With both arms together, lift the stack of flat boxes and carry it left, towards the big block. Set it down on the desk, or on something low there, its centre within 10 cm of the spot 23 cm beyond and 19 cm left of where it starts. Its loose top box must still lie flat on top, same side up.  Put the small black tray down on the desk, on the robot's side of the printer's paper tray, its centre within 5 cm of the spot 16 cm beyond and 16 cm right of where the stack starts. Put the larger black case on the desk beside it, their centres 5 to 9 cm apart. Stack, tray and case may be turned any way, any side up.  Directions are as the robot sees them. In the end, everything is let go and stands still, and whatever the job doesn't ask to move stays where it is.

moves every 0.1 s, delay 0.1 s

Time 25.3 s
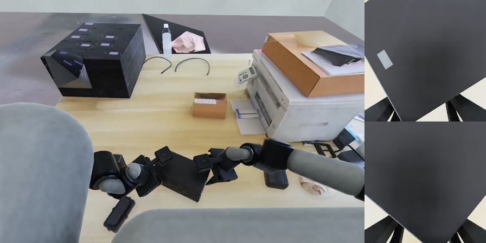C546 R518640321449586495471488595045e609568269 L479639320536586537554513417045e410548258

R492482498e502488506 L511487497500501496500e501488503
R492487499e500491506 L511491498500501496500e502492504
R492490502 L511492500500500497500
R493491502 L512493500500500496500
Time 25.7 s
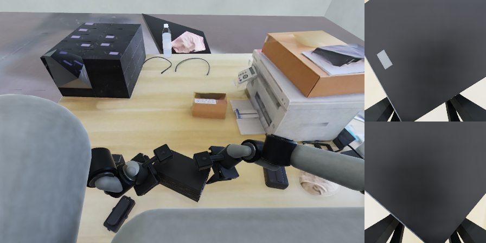C546 R517637320449586494470489595045e610565270 L478636319536586536554513417045e409544259

R493491502 L512494499500500496500
R493491502 L512494499500501496500
R492492501 L511493500501501497500
R492492501 L511494499500501497500
R492492501 L511494500501501497500
R493492501 L511494500501501497500
R493492502 L511493500501501497500
R492492501 L511493500501501497500
R492492500 L511493500501501497500
R492492501 L511493500501501497500
R494492508 L513493508501501496500
R496492515501500502500 L516493515501502496500
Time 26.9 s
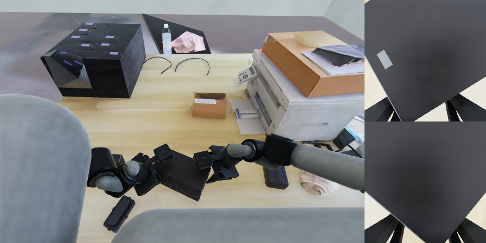C546 R518637321449586494470489595045e609565271 L479636320536586537554513417045e410545259

R495491527501501503500 L517494527500503497500
R494490535501501503500 L516494535499504497500
R490489542501502503500 L512494544500504497500
R486489545501502503500 L508494547500505497500
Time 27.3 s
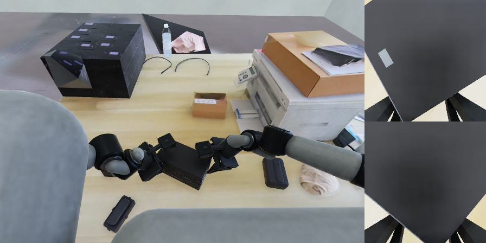C546 R519638332449586496474489596045e606568274 L480637332537586535552512416045e412549264

R479488547501502503500 L502494548501505498500
R475488546502502503500 L499494548501505498500
R470488545502502502500 L494494547501506497500
R467488544502502502500 L491494545501506497500
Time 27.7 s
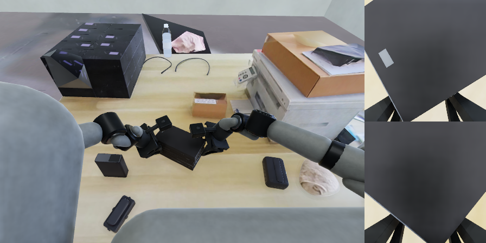C546 R514638349449586498479489597045e596573283 L476637351539586533548511413045e416553272

R461488541502503503500 L486495542501506498500
R459488539502503503500 L483496540501506498500
R454489534501503502500 L477497536500506498500
R451488531501503502500 L474498533501506498500
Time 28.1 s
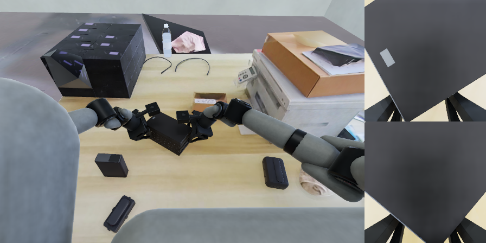C546 R502639364449586502484489598045e581576292 L464638368541586531543512410045e419555278

R449490526502503502500 L472500528501505498500
R451492523502503502500 L472503524500504499500
R458496517501502503500 L479506516500504499500
R466498513502501503500 L486507512501503498500
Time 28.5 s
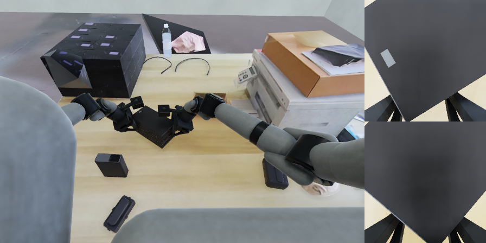C546 R486641372449586504488489599045e564576299 L448640378542586529539512409045e424558282

R476500509 L495510507501503498500
R481503505 L500512504
R487504503 L506512501
R488503502 L508511499
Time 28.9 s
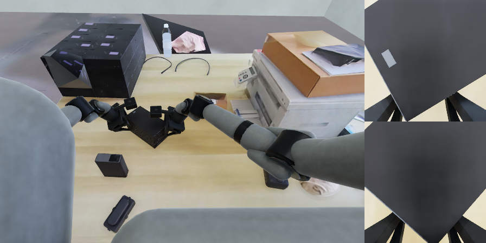C546 R480645375449586505489488599045e555576301 L442644381542586529537513408045e427562285

R489500502501500502500 L510509499499502498500
R491501501 L512508499499502498500
R493502500 L515508498499503497500
R494503499 L516508496499503497500
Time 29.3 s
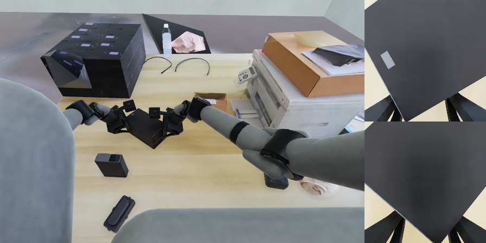C546 R478647376449586506489487599045e552576301 L440647382542586530539513409045e429563287

R501506499499501500500 L507507495499502499500
R509510499498502498500 L498507493498500501500
R508508498 L499507494
R506505499 L499506494
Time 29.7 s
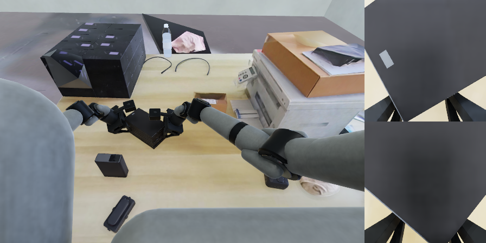C546 R478648376449586506490487599045e551576301 L440647382542585530538513408045e430564287

R505504500 L500504496
R506504500 L499505495
R505503500 L500504496
R505502500 L500504496
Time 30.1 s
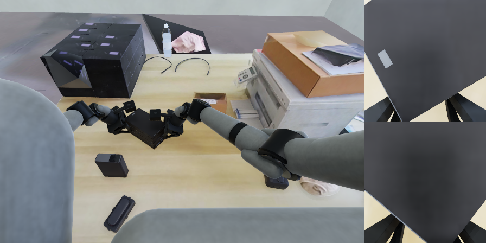C546 R479649375449586506490487599045e551576301 L440648382543586530538513408045e430564287

R505502500 L499503497
R503501500 L499502497
L500501498
L499501498
L499501498
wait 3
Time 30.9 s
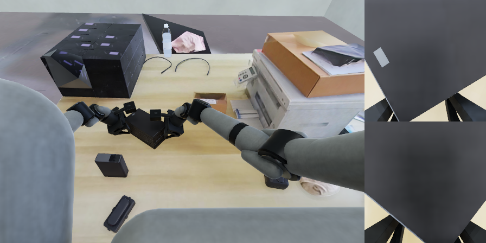C546 R479649376449586506490488599045e551576301 L440649381542586529538512408045e430564287

hold
hold
hold
R503492499500500500540 L497492498500500500540
R506486498500500500540 L494486497500500500540
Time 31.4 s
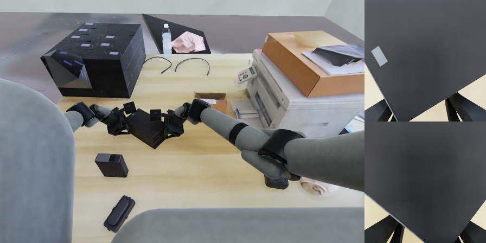C546 R479649376449586506490487599052e553576301 L440649380542586528538511408052e429563286

R517474496500500500530 L484467496501499500531
R525463495500500500511 L477452493502498501512
R541460494500504499500 L476439487503495501500
R552465489499507499500 L477436480502492501500
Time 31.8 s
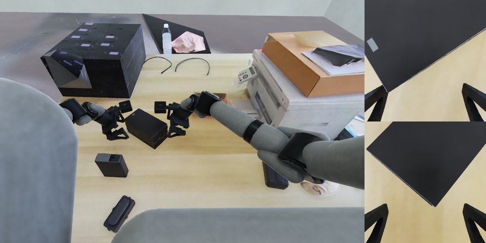C546 R486636375448585508492486599088e564576299 L438640374544586526538508408089e421556280

R562482482498510500500 L483447471501489501500
R567494480497513500500 L488456468501486501500
R570504479497519501500 L495467464501485500500
R568504479497523502500 L496474462501485500500
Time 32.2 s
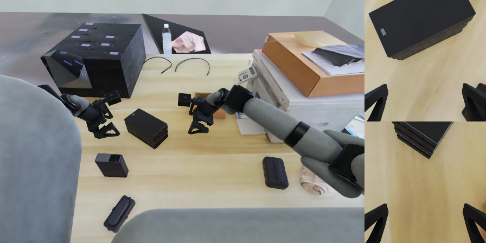C546 R509627370448584515508488599088e585576290 L436622360541586531552507415089e411537266

R563505477497526503500 L497481461501486500500
R559506477498528504500 L499486462501486500500
R551507477498528504500 L500490467502487500500
R545507477497528504500 L501493470502488500500
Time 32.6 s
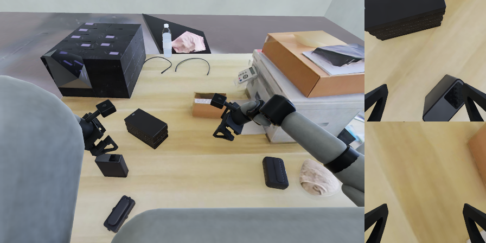C546 R535626364454582535546489588088e599582273 L439620341536586536567503426089e409524255

R538505478498528505500 L501495473502489500500
R535503480499528505500 L502497474502490500500
R530504481500528506500 L502500475503490499500
R529503483501528506500 L503503475502490499500
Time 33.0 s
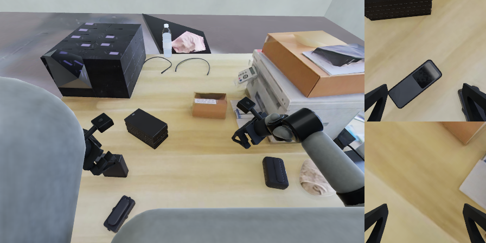C546 R555626358469579552579492561088e596593257 L441621327532585541577502437089e410517248

R526503484501527506500e467526473 L502506476502491500500
R526502486501526505500e466521479 L503505479502491500500
R526503487502525504500 L502507478502492500500
R526504488503525504500 L502508479502492499500
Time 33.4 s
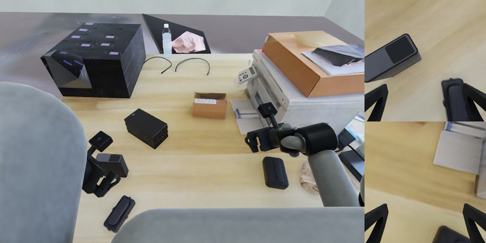C546 R568627353487576563597495526088e583604247 L444626314528585545585500447089e411516246

R526509487502524504500 L502512479502493500500
R526510489503523503500 L503515479502493500500
R520511492503518502500 L503513485502495500500
R515512494502513502500 L502511491502497500500
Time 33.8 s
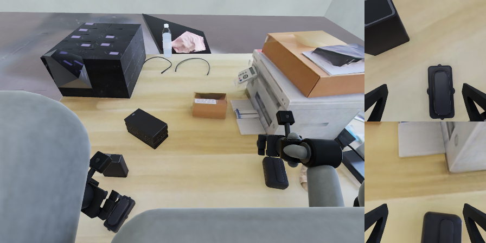C546 R579630349506574567600498493088e569609241 L446633303525585547590498457089e411518245

R508508497501507501500 L499504501503499501500
R503503499 L498498506503500501500
L498495508503500501500
L498495509503500501500
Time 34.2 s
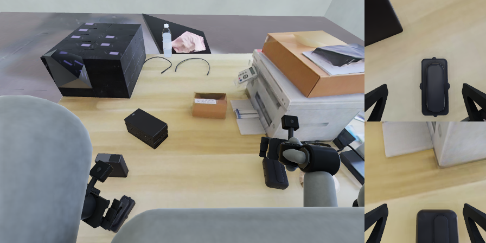C546 R582633348511573567599500484088e563610239 L447636300524585547591497458089e410520246

L497495508503500502500
L497495508503500502500
L499496507
L500497505
L499497503
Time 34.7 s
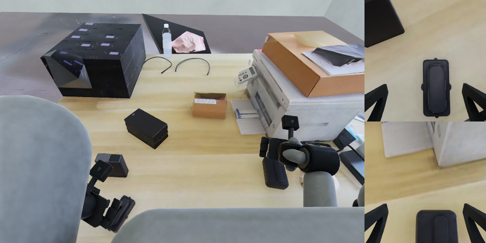C546 R582633348511573568599500484088e563611239 L447636300524585548591498458089e410520246

L499498502
L499498501
hold
R502500493497500501500 L501499495
R504500486494500501500 L504499489
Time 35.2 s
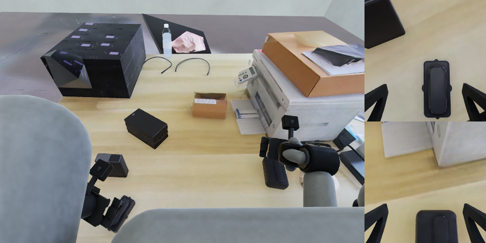C546 R583633348512573567599500484088e564610239 L447635301523584549591499458089e410520246

R505500483492500502500 L505500485
R502497485494499502500 L504501483
R505511487494499500500 L503514485499499499500
R504525488495499500500 L503528486
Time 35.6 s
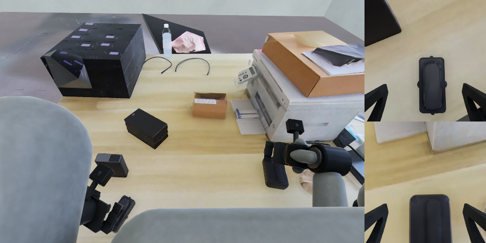C546 R585635342511579560598500482088e566610238 L448636298523583550591500458089e410521246

R501534492496499501500 L503536489
R499535495 L505535495
R496526499e494500494 L504526500
R497519498e492500496 L504519499
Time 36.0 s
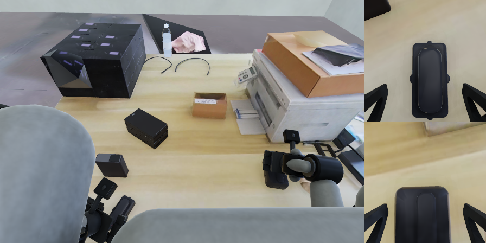C546 R587647340512581557598498482088e568609235 L448649294523584549591499459089e409532249

R496512500 L503513498
R495510500 L501510499
R496505500 L501505499
R496502499
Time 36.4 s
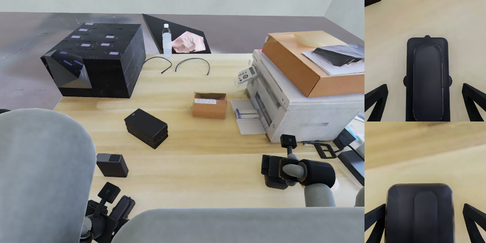C546 R587652339512581557598498482088e567610234 L449654294523584549591499459089e408537250

R496500500
R496500500
R496500500
R496500500
R498499500
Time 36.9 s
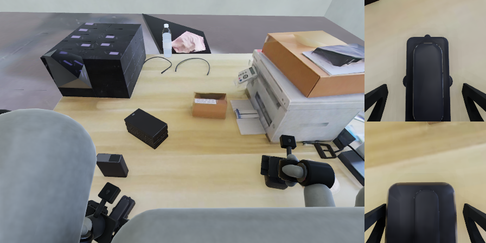C546 R586652339511582557599498483088e567610234 L449654294523584549591499459089e408537250

hold
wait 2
R499499500500500500492 L500499500500500500492
R499499500500500500492 L500499500500500500492
R500499500500500500485 L500499500500500500485
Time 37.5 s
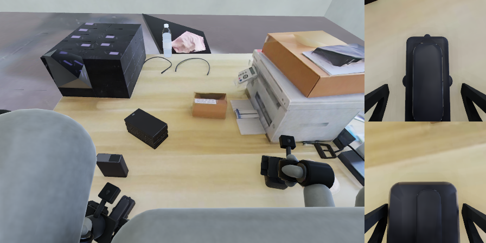C546 R586652339510582557599499483083e567610234 L449654294523584549591499459084e408538250

R501499499500500500485 L500499500500500500485
R501499499500500500485 L501498500500500500485
R501499499500500500485 L501499500500500500485
R500499499500500500492 L500499500500500500485
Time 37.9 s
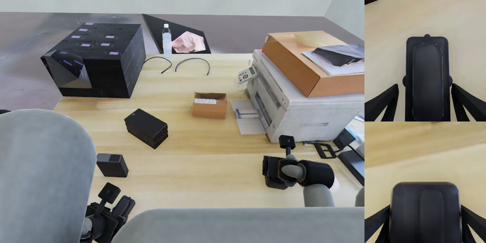C546 R586652339510582557599499483072e567610234 L449654294523584549591499459060e408538250

R500499499500500500492 L500498500500500500485
R500492500500500500492 L500491500500500500492
R500485500 L500485500500500500492
R501474501 L498476500500500501492
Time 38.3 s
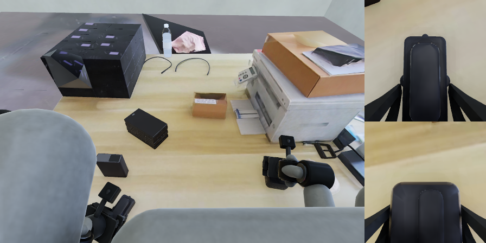C546 R585651339510582556599499484072e567610234 L450652295524584550591498459056e408536250

R502467502 L497470498
R501475505 L496481498
R501488505 L496493499
R501497502 L499500497
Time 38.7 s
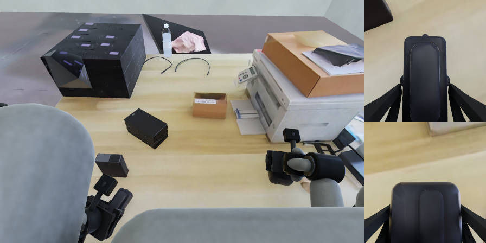C546 R585643339510582557599499484072e567610235 L449643296523583551591500459056e409528248

R501497501 L500500496
R501497501 L500500496
R501498500 L500500496
R501498501 L499500497
R501498501
R501498501
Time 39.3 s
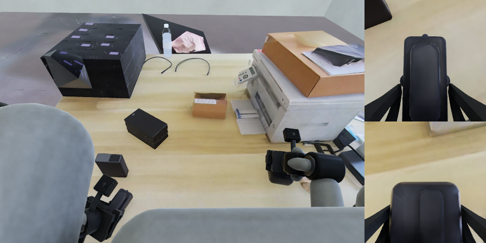C546 R585643339510582557599499484072e567610236 L449644295523583550591500459056e409528248

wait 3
R500498500 L509497506500503500490
R500497500 L517494512500506500490
R498496500500496500490 L535489526501512499490
R497495501500493500490 L546486539503516499490
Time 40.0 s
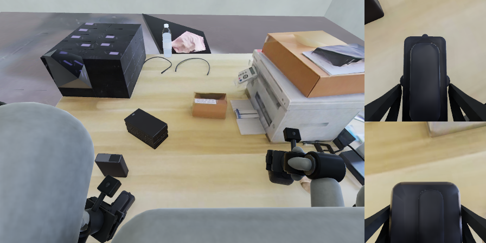C546 R585643339510582557599499484072e568609236 L452644295525586545589499454056e409529249

R494494501500488500490 L555485545503518498490
R493494502500484500490 L559487544502520498490
R492494502501479499490 L561488545502520498490
R491494503501476499490 L562489545503519498490
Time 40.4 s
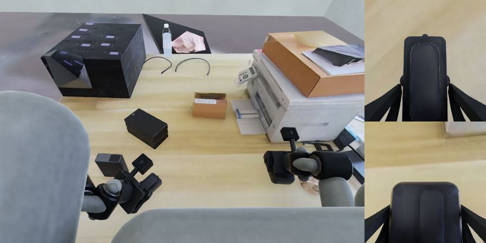C546 R583642339499582557600501502072e577606234 L472640311536585538574498433056e410538256

R488496501501473499490 L560493544502519498490
R487497501500471499490 L560493543502519498490
R487500499499469499490e556456504 L557493542503517498490
R488501499499469498490e552453509 L556494539502515498490
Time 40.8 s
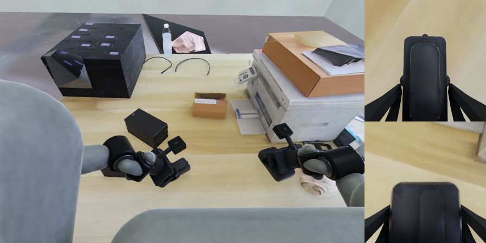C546 R577639341476581554592501539072e597595234 L494639327546585527553498415056e416552270

R490501498500469498490 L551496535502513499490
R489500499500469499490 L550496533502512499490
R490501499499469498490 L546497531502511499490
R489501500499468497490 L544498531502510498490
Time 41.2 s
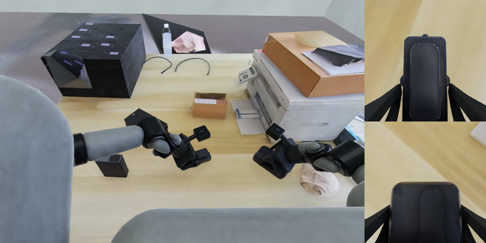C546 R572639341456581539567500574072e612579239 L512641340550585518537498407056e428561284

R489500500500468498490 L541500529502508498490
R491498501501469498490 L541502527502507499490
R491498502501470499490 L540505524502506498490
R490498502500470499490 L539508523502505498490
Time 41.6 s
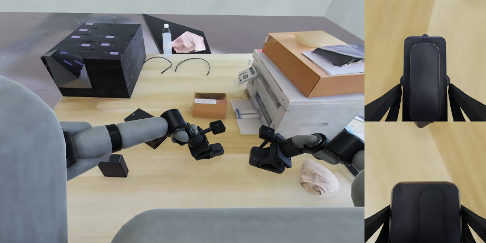C546 R567640340444582516527500596072e617570250 L525645351551585513527498404056e442566293

R492497504501476499490 L531511519501503498490
R491495503501481500490 L526513514501502498490
R494498501500488500490 L518512507
R497501499500493500490 L512510504
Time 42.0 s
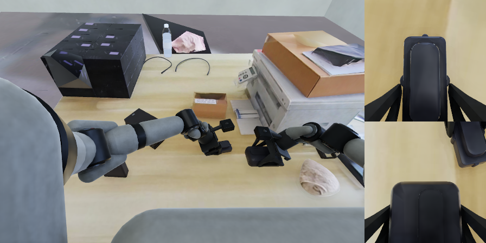C546 R564639341443582499497500600072e615570257 L534651358552585512524499403056e453569297

R498502497500496500490 L508505503
R499502496 L506503504
R499502496 L504501503
R499502496 L502500501
